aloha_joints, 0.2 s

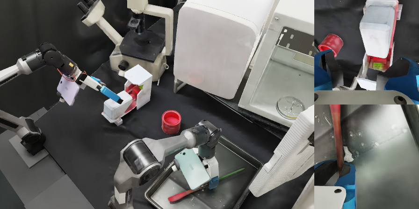R joints -13 100 -70 -10 66 -27, 308 -412 26, -3 -14 -99, 47 87 -13, 12. L joints -16 74 -71 -15 68 -51, 312 90 155, 40 -35 -85, 18 94 -30, 108. Camera -164 -541 1124, 46 38 -80, 64 -77 0
[-0.285, 1.295, -1.238, -0.257, 1.187, -0.897, 0.73, -0.221, 1.742, -1.217, -0.168, 1.154, -0.469, 0.08]

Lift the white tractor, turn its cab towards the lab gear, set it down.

[-0.283, 1.263, -1.231, -0.268, 1.193, -0.897, 0.74, -0.216, 1.754, -1.220, -0.182, 1.149, -0.457, 0.00]
